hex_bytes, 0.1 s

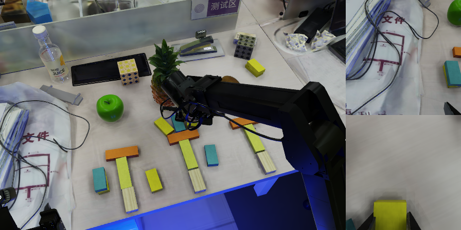R 61 704 497, 8 88 48, 99 -1 -15, 29. L -286 556 161, -22 57 79, 96 0 27, 87. Camera 720, 0 82 58, 100 0 0

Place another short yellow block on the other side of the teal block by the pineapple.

800800800800800800D58800800800800800800009
